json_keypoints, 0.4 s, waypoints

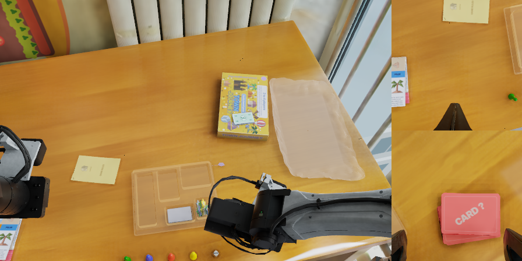R 205 -109 58, 39 -17 -90, -59 -80 -11, 80. L 295 304 221, 35 -9 -93, -27 -96 0, 0. Camera -34 85 835, 54 -14 -83, -25 -97 0
{"right": {"points": [157.5, -87.9, 166.8, 234.6, -68.7, 63.7, 175.0, -148.8, 53.2]}, "left": {"points": [253.2, 315.6, 333.0, 292.3, 294.6, 221.0, 297.8, 313.8, 221.1]}}

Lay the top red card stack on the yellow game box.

{"right": {"points": [180.2, -104.4, 147.0, 254.5, -91.5, 40.9, 193.8, -172.0, 36.6]}, "left": {"points": [252.9, 315.7, 333.2, 292.1, 294.6, 221.3, 297.6, 313.8, 221.4]}}
